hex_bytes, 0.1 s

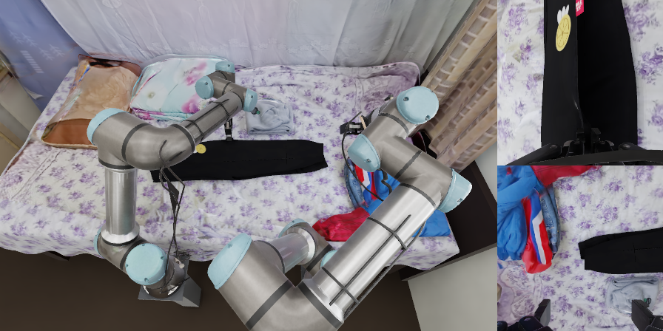R 347 649 549, 2 87 49, -100 0 4, 88. L -92 926 762, 1 93 -36, -2 36 93, 9. Camera 1071, 0 83 55, 100 1 0

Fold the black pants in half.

80080080080080080000080184781B81F7FB803FF9
